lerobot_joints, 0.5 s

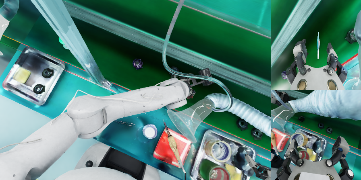R joints -105 -65 136 -112 -33 -46 65, 349 -444 173, 73 32 -61, 38 -92 -2, 121. L joints 32 -99 -22 -46 57 7 -42, 539 -129 46, 52 -34 -78, -71 -69 -18, 67. Camera 231 25 907, 20 9 -98, 40 -92 0
{"right_j1.pos": -105.1, "right_j2.pos": -64.5, "right_j3.pos": 135.6, "right_j4.pos": -112.3, "right_j5.pos": -33.1, "right_j6.pos": -45.6, "right_j7.pos": 64.9, "right_grip.pos": 100, "left_j1.pos": 32.4, "left_j2.pos": -99.2, "left_j3.pos": -22.5, "left_j4.pos": -46.0, "left_j5.pos": 57.2, "left_j6.pos": 6.7, "left_j7.pos": -41.8, "left_grip.pos": 55}

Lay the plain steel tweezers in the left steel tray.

{"right_j1.pos": -105.1, "right_j2.pos": -64.5, "right_j3.pos": 135.6, "right_j4.pos": -112.3, "right_j5.pos": -33.1, "right_j6.pos": -45.6, "right_j7.pos": 64.9, "right_grip.pos": 100, "left_j1.pos": 32.1, "left_j2.pos": -99.8, "left_j3.pos": -22.6, "left_j4.pos": -44.4, "left_j5.pos": 57.0, "left_j6.pos": 6.2, "left_j7.pos": -41.1, "left_grip.pos": 54}
